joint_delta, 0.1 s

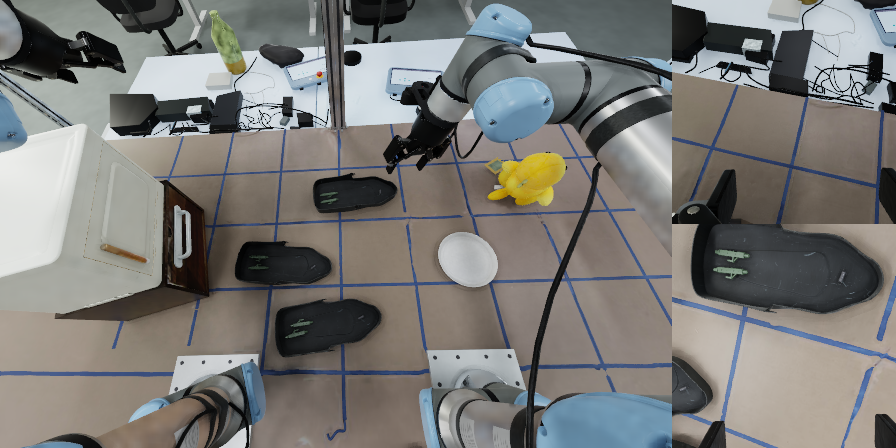R joints 90 -81 85 -91 -75 -16, 551 -179 298, -7 25 -97, 25 -93 -26, 88. L joints -70 -88 -83 -57 86 4, 645 439 527, 66 16 -74, 23 -97 0, 88. Camera 181 -22 798, 41 4 -91, -2 -100 -5

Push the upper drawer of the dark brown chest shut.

R497498499503499497500
